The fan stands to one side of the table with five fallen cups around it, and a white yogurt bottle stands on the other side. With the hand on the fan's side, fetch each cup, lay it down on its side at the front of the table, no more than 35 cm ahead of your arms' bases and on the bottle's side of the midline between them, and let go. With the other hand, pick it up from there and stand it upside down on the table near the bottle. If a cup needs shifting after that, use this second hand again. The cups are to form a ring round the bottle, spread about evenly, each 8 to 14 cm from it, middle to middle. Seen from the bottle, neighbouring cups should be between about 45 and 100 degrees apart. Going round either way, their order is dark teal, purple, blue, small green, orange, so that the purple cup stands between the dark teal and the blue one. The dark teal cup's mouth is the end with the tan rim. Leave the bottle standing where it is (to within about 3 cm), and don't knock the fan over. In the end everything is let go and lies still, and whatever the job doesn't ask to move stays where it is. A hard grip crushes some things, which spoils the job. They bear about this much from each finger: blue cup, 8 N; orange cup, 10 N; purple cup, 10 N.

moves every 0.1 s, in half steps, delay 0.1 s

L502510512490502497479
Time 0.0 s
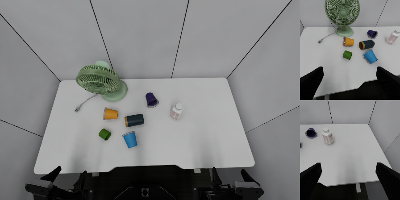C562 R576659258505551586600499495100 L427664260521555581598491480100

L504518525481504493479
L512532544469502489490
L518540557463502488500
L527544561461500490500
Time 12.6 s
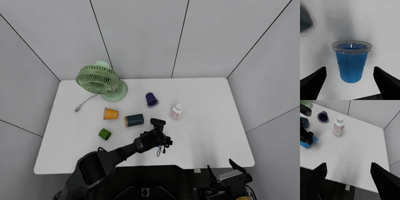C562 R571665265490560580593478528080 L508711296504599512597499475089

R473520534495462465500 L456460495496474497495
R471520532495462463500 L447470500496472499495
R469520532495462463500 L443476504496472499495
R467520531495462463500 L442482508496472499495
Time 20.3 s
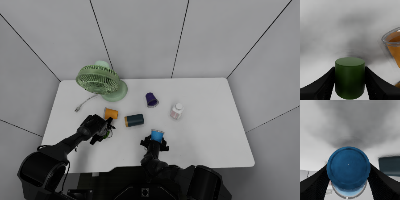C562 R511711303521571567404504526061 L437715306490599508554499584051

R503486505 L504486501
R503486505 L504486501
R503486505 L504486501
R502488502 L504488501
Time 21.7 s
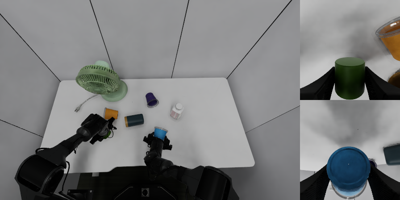C562 R516706305521572567407494535061 L441712305491599508562499578051

R540496506497524544500 L555486486498542500500
R538496506497524544500 L555488486498542498500
R536498505497524544500 L553490484498542498500
R536498505497524546500 L555492484498542500500
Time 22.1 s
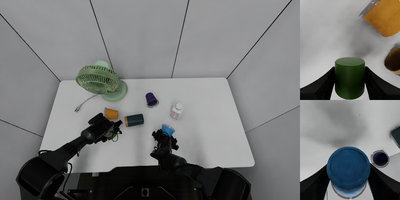C562 R524704307514576563417474550061 L449709303494599509579499562051

R536500505495524546500 L555494484500542500500
R534500505495524546500 L555494484500542500500
R534500505495524546500 L555496484498542500500
R534500503495524546500 L555496486498542498500
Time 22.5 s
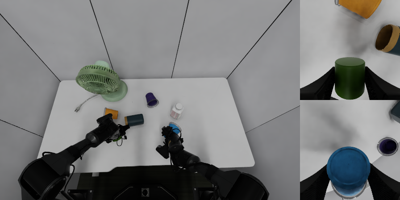C562 R531702309506579561435456562061 L457708300496599510591499542051

R532500503495524546500 L555498484498542500500
R532500503495524546500 L555502482498542500500
R530500502493524545500 L555504482498542500500
R528500504493524545500 L553506482498544502500
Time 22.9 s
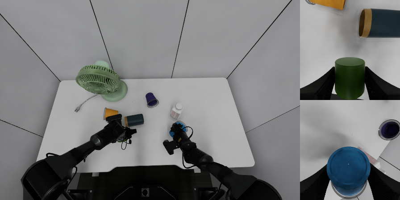C562 R539701311497580561459444572061 L465706299500599510598498520051

R528500504491524545500 L553508482498544502500
R527500506491524545500 L555508482498542502500
R525500508491522545500 L554508480498542502500
R523500509491524547500 L554508480498542500500
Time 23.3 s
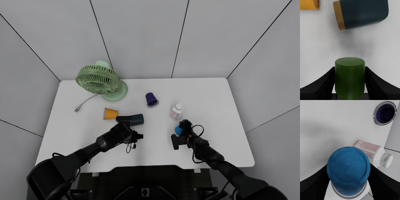C562 R547700313489579560484439578061 L473706297502599510600498496051

R522498513491524549500 L554508480498542500500
R522498517489524549500 L556510480498542500500
R519500519487522549500 L556510480500542500500
R517502523485522548500 L556510480500544502500
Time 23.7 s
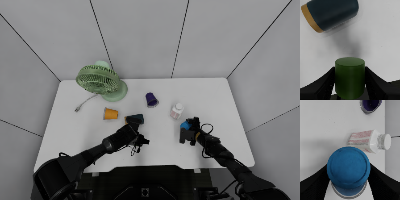C562 R554699317480577560512441580061 L481706294505599509596498473051

R517504525485522548500 L554510480500544502500
R516504527485520548500 L554512480500542500500
R518504527485520548500 L552512477500542500500
R516504529484520550500 L554514478500542500500
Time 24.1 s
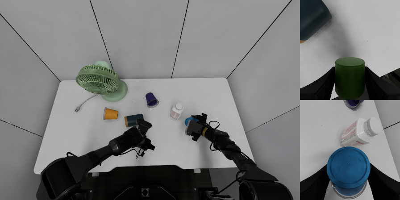C562 R559699322471575559537452579061 L489706292507599508587498451051

R516504529484520550500 L554514478500542500500
R516506529484518550500 L554518478500542500500
R516508529484518550500 L552520477500542502500
R516512531482518550500 L552524477500544500500
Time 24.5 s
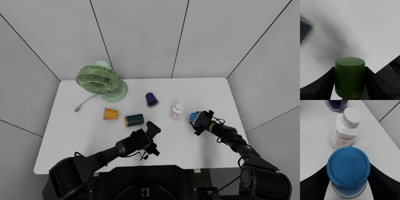C562 R565700328461571559558469575061 L497707290509599506573498432051

R516516531482518550500 L552528477500544500500
R514528528485516548500 L548540479500540500500
R511534524485514544500 L543546484502532498500
R503530519488510537500 L534542487502524498500
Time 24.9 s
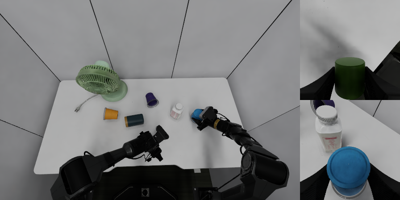C562 R570703333453566559572490569061 L504711287509600504556498417051

R496528512492506527500 L525538494503514496500
R491526505497502518500 L519532497501508496500
R488524500498500514500 L514530498
R488520498500498510500 L509528497
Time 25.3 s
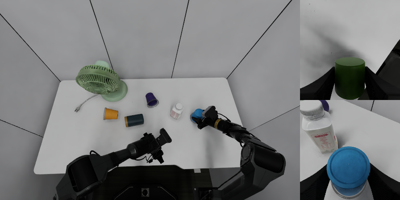C562 R571709336449563559576501565061 L507716287510599504549498413051

R486518498500498510500 L507528497
R486518498500496510500 L505528497
R486518496499496510500 L503530496
R486518496499496510500 L503530496
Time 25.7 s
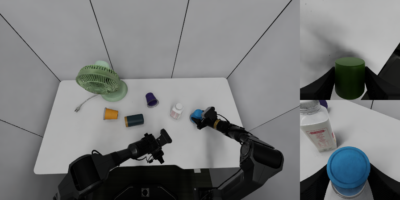C562 R572712336448562559576502565061 L507718287510599504549498413051

R486510496501498508500 L503524496
R488504498501498508500 L503518496
R486500498501498508500 L503514496
R486500496501496508500 L503514496
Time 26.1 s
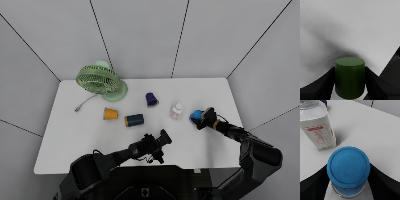C562 R572714336448562559576502565061 L508720287510599504549498413051

R486500496501496508500 L503512496
R486500496499496508500 L503508496
R488500496499498506500 L502504498
R492500497
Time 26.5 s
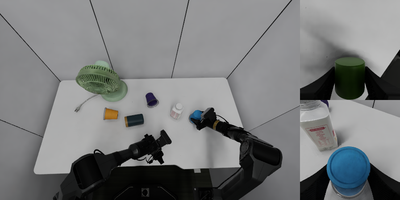C562 R571714336447561558575503566061 L508721287511599503549498413051

R494500497
R496502497
hold
hold
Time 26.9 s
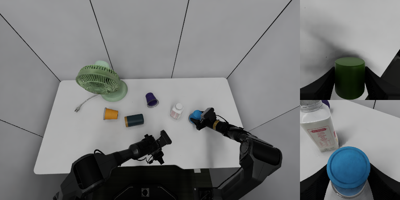C562 R570713336446561558575504566061 L508722287511599503549498413051

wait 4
R500500500500500500519 L500498500500500500515
R500500500500500500519 L500498500500500500515
R500500500500500500509 L500500500500500500508
hold
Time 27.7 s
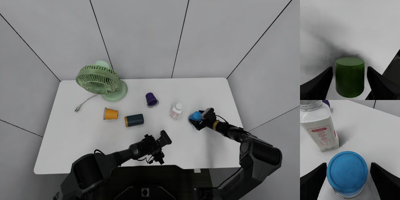C562 R570714335446561558575504566079 L508722286511599503549498413064

hold
hold
R507486491500500500510 L498486500500500500511
R517474480500500500510 L496472497500500500511
R527460466500502500505 L496454497500500500506
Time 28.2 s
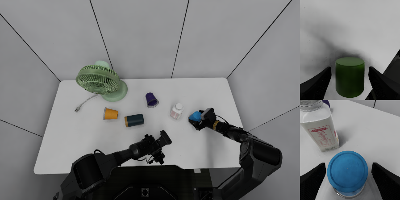C562 R570713335446561558576505565087 L508721287511599503549498413072

R537450453500506498500 L496438499500498500500
R531454444496518497500 L497432506501490496500
R524460437492528499500 L496430512501484494500
R502478444486536498500 L494438525501476492500
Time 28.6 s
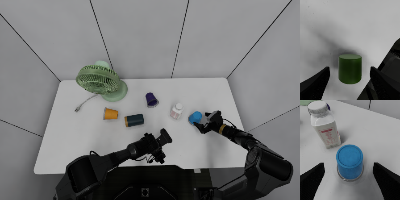C562 R575706327448561560579506561089 L508713287511599504550498413076

R493494454484544498500 L492444539503470490500
R481506465482548499495 L488454551504466488500
R470512471480548501495 L487462559504464488500
R464514472478548501495 L487468563504464488500
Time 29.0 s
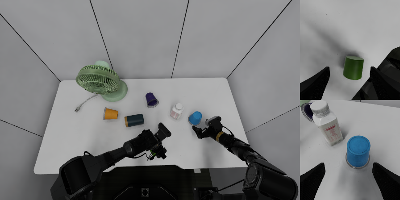C562 R572705319462566564590512541086 L508707291516598507562495421076

R461516474478546501495 L488470565506464489500
R462518472475546502495 L488474567506464487500
R460518470473544504495 L490476569508464487500
R458516469471542506495 L489480571508464487500
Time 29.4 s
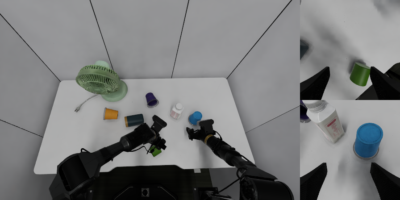C562 R564708314477574563597517516079 L506704299520597511575492435076

R458514467469542507495 L489482573508464487500
R458508469469540507495 L489488573508464487500
R457502475468538509495 L487492573508464489500
R455500475468534511495 L487494573508466489500
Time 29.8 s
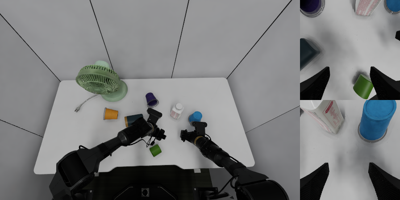C562 R556711308487584553597521491072 L506702308524595518586488450076

R452500471466530513500 L487494573506466487500
R452502469461526514500 L487494575506466487500
R452502469461524514500 L485494575508464487500
R452502469459522516500 L485496575508464487500
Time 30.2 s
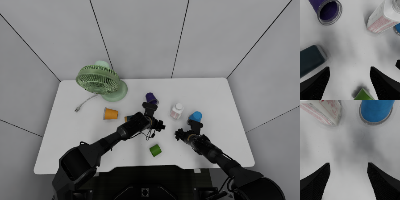C562 R548711304488591539591526468068 L504702318526593525593483467076

R450500468459522516500 L485496573508466487500
R452500469459520518500 L485496573508466487500
R450498466459518518500 L485494575508466485500
R450498466459518520500 L485494575508466485500
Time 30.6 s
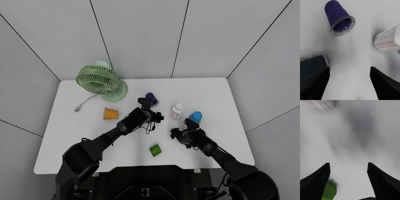C562 R540711299483596521582526449068 L503702328527591532596477484076

R450496468459518520500 L485496575508466485500
R450496468459516520500 L485498575508466485500
R452494469460516522500 L485498573508466485500
R452494471460516522500 L485498573508466485500
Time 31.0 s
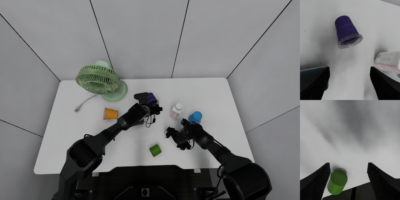C562 R532710295473596504572523435068 L503703338527588540595470501076

R454492473458518522500 L485496573508468485500
R453492475458518522500 L485498573509468483500
R453492475458518524500 L487498571509468483500
R468492481471512516500 L488498551506478489500
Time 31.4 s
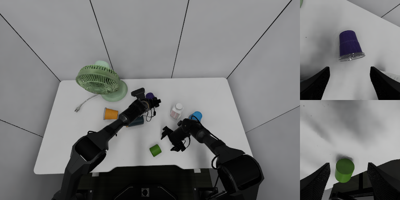C562 R524710291461591488562516423068 L502704348527584547591462517076

R470492483473510516500 L489496547506480489500
R470492485474510514500 L491496545508482489500
R470492485474510514500 L493498545508480489500
R479492489480506511500 L491496535505486493500
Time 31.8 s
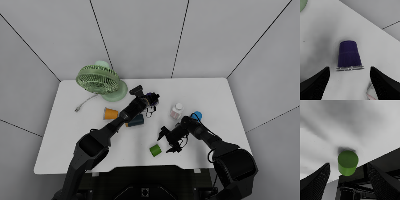C562 R518710289452585479555510417068 L502705355527582551586456526076

R481492491482504509500 L491496533505488495500
R483492491484504510500 L491494531505490495500
R481492491484504510500 L490496529505488495500
R481492491484504510500 L490498529505488495500
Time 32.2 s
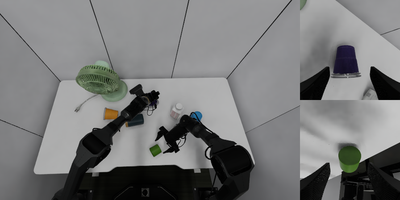C562 R515710288447581474551506414068 L503706358527580554582452531076

R481492491484504510500 L490498529505488495500
R481492491482504509500 L489496531507488495500
R487492492487502508500 L488494525505492497500
R493490493491500505500 L489492519504496499500
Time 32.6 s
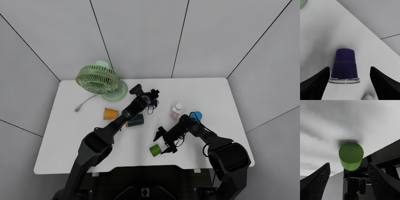C562 R512710287443577471548502412068 L503707361526579556579449535076

R499490494493498503500 L490490515
R499490494 L490492513
R499490496 L490492513
R501492496 L492492511
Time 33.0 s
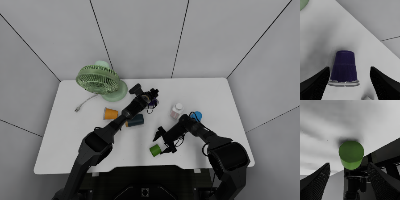C562 R512710287442576470547501412068 L503707362526578557578448536076

R501494496 L495494509
R501498496 L495496505
L497498504
hold
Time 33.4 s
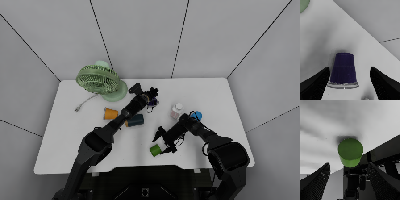C562 R512709286442575468548500412068 L502706363526578557578448536076

hold
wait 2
R495510495 L503514505
R489518490 L507528509500504500500
R484534485 L508546515
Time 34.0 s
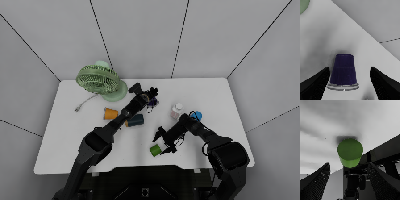C562 R512709286442575468548499412068 L502707364526577558578448535076

R480546485 L509558518500506500500
R482546487 L508554515498504498495
R483542489 L508546513498502498495
R487532492504500501495 L509530509498500498495
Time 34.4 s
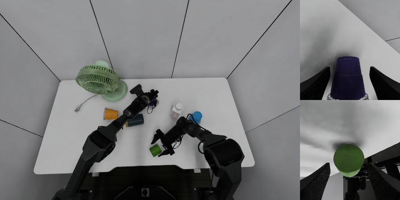C562 R509715284442574467547498412068 L503716367526578557580449532073

R491526495504500501495 L507520507
R495518495504500499495 L506512503500498498495
R495514495504500499495 L504508501500498498495
R497510495502500498495 L504504501498498498495
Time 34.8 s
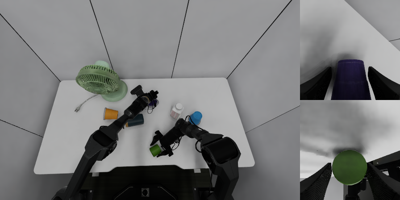C562 R508718284441574468547499412061 L503720368526578557580449532067

R497508495 L504502499
R499508496502498498495 L502502498498500498495
R499508496502498498495 L501504496498498498495
R498506498502500500495 L501504496498498498495
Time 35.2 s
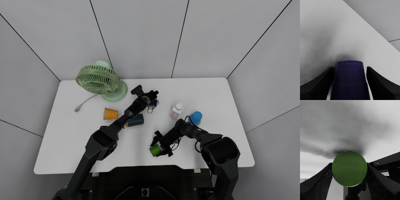C562 R508719283442575468547499412054 L503720369527577558580448532061

R498504498502500500495 L501504496498498498495
R498490498502500500495 L501490496498500498495
R500476500500500500495 L501476496
R500452500500500500495 L500454498
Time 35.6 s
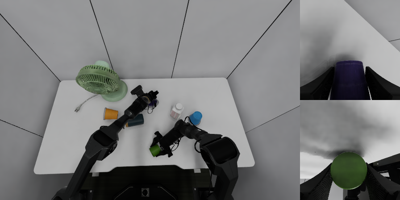C562 R508719283442575469547500412051 L503720368527577558579448532057

R502432500500500500495 L498430500500500500508
R500442498500498500508 L498438502
R500464498 L500456502
R500482500 L500476500
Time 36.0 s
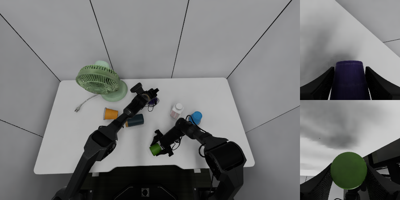C562 R508712283442575470546500411051 L504713368528577557578447533057

R500486500 L498488500
R500486500 L498488500
R500486500 L498488500
R498488500 L500488500
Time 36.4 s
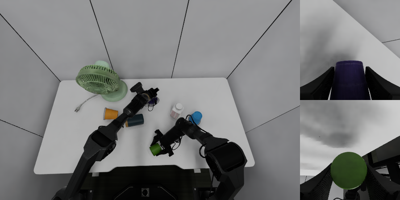C562 R508711283442575469547500412051 L503713368527578557579448533057

R500494500 L500488500
L502492500
hold
hold
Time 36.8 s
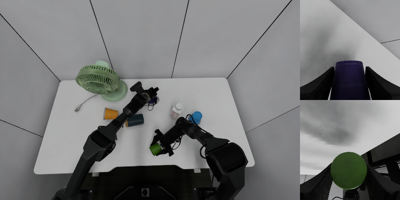C562 R508710283442575469547500412051 L503711368528577557579448533057

hold
hold
R511494508510498500500 L504498484499508504500
R520488513521496497500 L508494471499518508500
R536486519533494495500 L515488452500530512500
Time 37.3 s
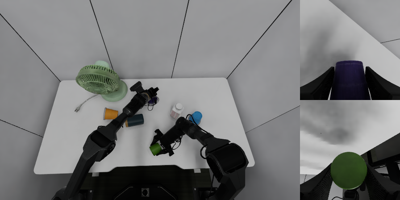C562 R508709283442576470548502412051 L503711367527578557580449531057

R549490525541494494500 L521482440500540514500
R556494533548494491500 L526480433502544514500
R559498537550494489500 L525480431504544515500
R559500537550494489500 L523482429506544513500
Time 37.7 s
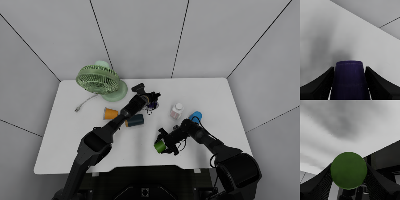C562 R514706286445582484553519417051 L504708358531581549589457515057

R559504537548492487500 L521484428506546513500
R559504537548492487500 L519486428506546513500
R559506539549492485500 L517488428506546513500
R559506539551492483500 L515490427506544513500
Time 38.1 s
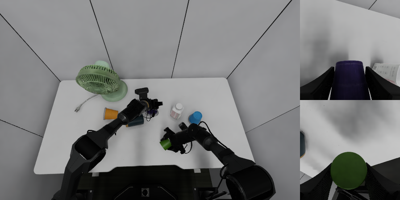C562 R523705291450586502558536427051 L506704346536583542593464490057

R559506541551494481500 L513492427506544511500
R561504541550494479500 L511496427508544511500
R561504541548494479500 L509498427508544511500
R558502543548494477500 L509502425508544511500
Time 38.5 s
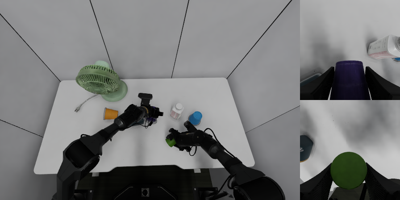C562 R531706296456587522566548442051 L506703334539585535590472466057

R559500541546494475500 L509504425508544511500
R557500541545496470500 L512504423509544509500
R557500541543496468500 L512506423511544510500
R555500541542496466500 L514508423511544510500
